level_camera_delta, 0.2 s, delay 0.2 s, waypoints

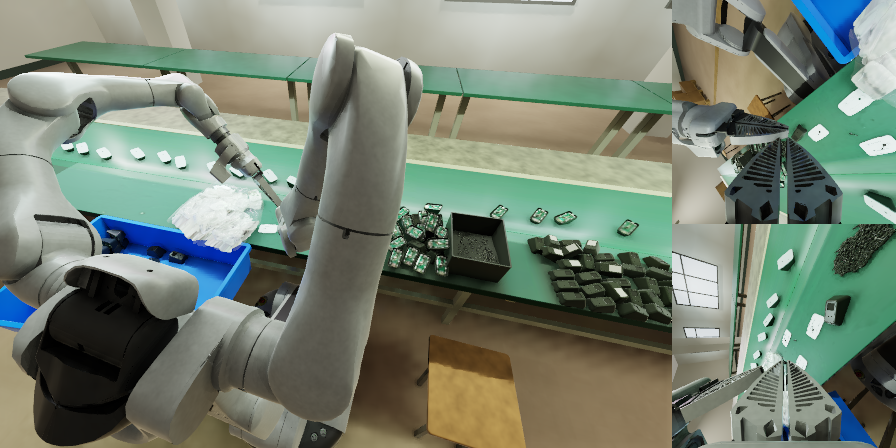R -163 602 632, -29 56 77, 24 83 -51, 4. L -188 562 655, 59 76 -28, -40 57 71, 8. Camera 751, 0 71 70, 100 -1 0

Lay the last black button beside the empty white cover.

R490492493505483490496 L500500499500500500501
